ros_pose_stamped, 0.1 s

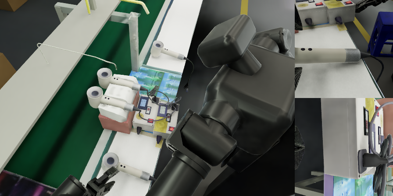R 176 -131 -14, 85 34 -41, 37 -93 0, 0. L 253 367 125, -2 -75 -66, -4 66 -75, 61. Camera -14 481 1074, 35 -46 -81, -80 -60 -1
right_pose: {position: {x: 0.1755, y: -0.1308, z: -0.0144}, orientation: {x: -0.824, y: -0.159, z: -0.535, w: 0.104}}
right_gripper: {position: 0.0000}
left_pose: {position: {x: 0.2530, y: 0.3668, z: 0.1249}, orientation: {x: 0.015, y: -0.910, z: 0.414, w: 0.018}}
left_gripper: {position: 0.0614}

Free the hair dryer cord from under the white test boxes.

finished: true
